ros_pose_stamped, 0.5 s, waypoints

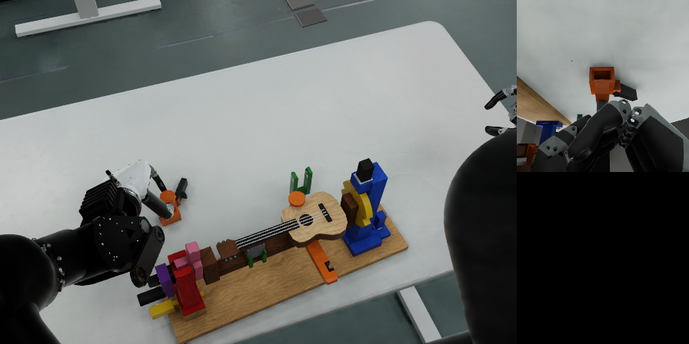R 441 -319 205, 44 90 -8, 89 -41 21, 33, tips -46 122 179, -51 176 197, -52 124 145, -72 130 134, -91 136 124. L 522 190 61, 13 -69 -71, 98 18 0, 25, tips 52 112 185, 55 174 196, 55 125 144, 76 130 135, 96 133 126. Camera -14 172 858, 56 -15 -82, -26 -97 0
right_pose: {position: {x: 0.4412, y: -0.3192, z: 0.2048}, orientation: {x: -0.578, y: -0.452, z: -0.610, w: 0.298}}
right_gripper: {position: 0.0326}
right_thumb: {thumb_x: -0.0463, thumb_y: 0.1216, thumb_z: 0.1790}
right_index: {index_x: -0.0510, index_y: 0.1762, index_z: 0.1966}
right_middle: {middle_x: -0.0524, middle_y: 0.1245, middle_z: 0.1449}
right_ring: {ring_x: -0.0716, ring_y: 0.1301, ring_z: 0.1338}
right_little: {little_x: -0.0909, little_y: 0.1361, little_z: 0.1237}
left_pose: {position: {x: 0.5219, y: 0.1897, z: 0.0614}, orientation: {x: 0.594, y: 0.708, z: -0.244, w: 0.294}}
left_gripper: {position: 0.0245}
left_thumb: {thumb_x: 0.0517, thumb_y: 0.1124, thumb_z: 0.1853}
left_index: {index_x: 0.0550, index_y: 0.1741, index_z: 0.1962}
left_middle: {middle_x: 0.0551, middle_y: 0.1250, middle_z: 0.1440}
left_ring: {ring_x: 0.0759, ring_y: 0.1297, ring_z: 0.1353}
left_little: {little_x: 0.0962, little_y: 0.1333, little_z: 0.1264}

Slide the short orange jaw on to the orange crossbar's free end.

right_pose: {position: {x: 0.4455, y: -0.1591, z: 0.2389}, orientation: {x: -0.507, y: -0.572, z: -0.448, w: 0.464}}
right_gripper: {position: 0.0550}
right_thumb: {thumb_x: -0.0466, thumb_y: 0.1169, thumb_z: 0.1804}
right_index: {index_x: -0.0494, index_y: 0.1841, index_z: 0.1962}
left_pose: {position: {x: 0.4584, y: 0.1239, z: 0.1841}, orientation: {x: 0.759, y: 0.496, z: -0.341, w: 0.248}}
left_gripper: {position: 0.0000}
left_thumb: {thumb_x: 0.0517, thumb_y: 0.1123, thumb_z: 0.1853}
left_index: {index_x: 0.0550, index_y: 0.1740, index_z: 0.1962}
